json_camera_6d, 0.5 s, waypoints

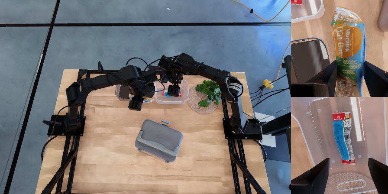R 163 -65 1042, 0 37 93, 22 -91 36, 45. L -25 8 971, 15 43 89, -20 89 -40, 29. Camera 1066, -1 -39 -92
{"right": {"position": [0.163, -0.065, 1.042], "rotation": [-0.975, -0.207, 0.079, 0.221, -0.907, 0.358], "gripper": 0.045}, "left": {"position": [-0.025, 0.008, 0.971], "rotation": [0.967, 0.119, -0.227, -0.204, 0.893, -0.401], "gripper": 0.029}}

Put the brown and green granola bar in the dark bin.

{"right": {"position": [0.154, -0.045, 1.024], "rotation": [-0.985, -0.174, 0.011, 0.166, -0.916, 0.365], "gripper": 0.037}, "left": {"position": [-0.047, -0.029, 1.017], "rotation": [0.972, 0.122, -0.203, -0.197, 0.894, -0.402], "gripper": 0.022}}
